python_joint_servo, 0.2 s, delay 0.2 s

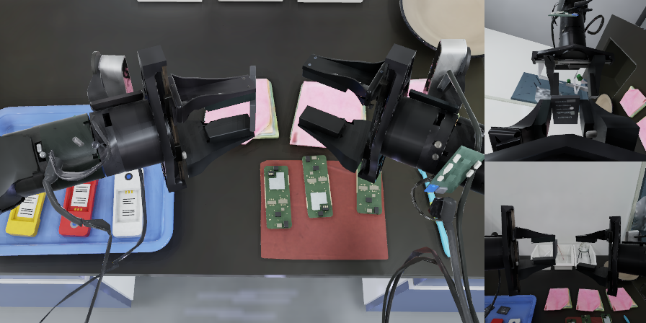R joints 13 64 -63 75 49 26, 255 -70 405, 48 86 -15, 26 2 97, 56. L joints -26 69 -70 -77 46 -30, 227 5 431, 32 -94 -10, -29 0 -96, 33. Camera 5 -2 854, 38 1 -93, 0 -100 -1
right.servo_j([0.228, 1.109, -1.092, 1.317, 0.863, 0.452])
right.gripper.move(0.056)
left.servo_j([-0.462, 1.205, -1.219, -1.341, 0.797, -0.530])
left.gripper.move(0.033)

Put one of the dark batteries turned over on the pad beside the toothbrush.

right.servo_j([0.239, 1.118, -1.111, 1.397, 0.873, 0.455])
left.servo_j([-0.462, 1.205, -1.219, -1.341, 0.797, -0.527])
left.gripper.move(0.000)
